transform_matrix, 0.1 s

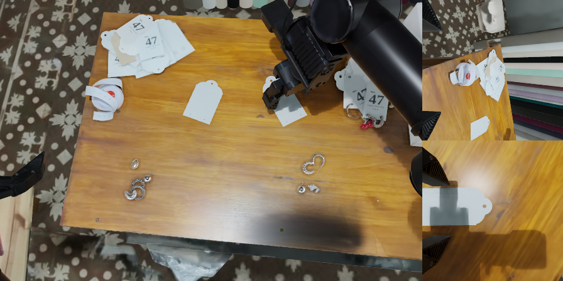R 527 -72 25, 7 4 -100, 45 -89 0, 71. L 378 426 167, 75 -36 -56, -41 -91 3, 103. Camera 151 26 879, 31 8 -95, 3 -100 -7
right matrix: 0.888 0.455 0.072 0.527 0.453 -0.891 0.040 -0.072 0.083 -0.003 -0.997 0.025; gripper: 0.071
left matrix: 0.521 -0.415 0.746 0.378 -0.211 -0.909 -0.358 0.426 0.827 0.030 -0.562 0.167; gripper: 0.103

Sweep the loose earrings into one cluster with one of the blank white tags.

right matrix: 0.887 0.455 0.075 0.529 0.453 -0.891 0.041 -0.071 0.086 -0.002 -0.996 0.024; gripper: 0.070
